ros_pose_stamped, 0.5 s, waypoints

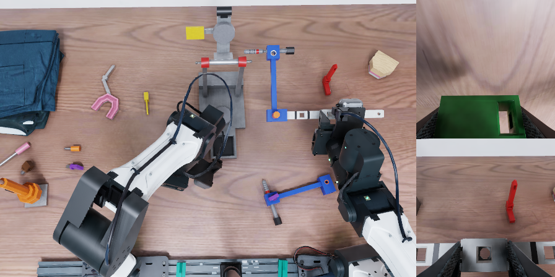R 329 -218 169, 91 -1 -41, 0 -100 2, 34. L 224 154 67, -5 37 -93, -98 16 12, 54. Camera 22 55 891, 33 0 -94, -1 -100 0
right_pose: {position: {x: 0.3288, y: -0.2182, z: 0.1694}, orientation: {x: 0.840, y: 0.004, z: 0.543, w: 0.009}}
right_gripper: {position: 0.0339}
left_pose: {position: {x: 0.2242, y: 0.1545, z: 0.0665}, orientation: {x: -0.628, y: 0.755, z: 0.159, w: 0.099}}
left_gripper: {position: 0.0538}

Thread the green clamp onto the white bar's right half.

right_pose: {position: {x: 0.2769, y: -0.1482, z: 0.2293}, orientation: {x: 0.784, y: 0.257, z: 0.540, w: -0.167}}
right_gripper: {position: 0.0000}
left_pose: {position: {x: 0.2632, y: 0.1496, z: 0.0849}, orientation: {x: -0.825, y: 0.520, z: 0.141, w: -0.171}}
left_gripper: {position: 0.0435}
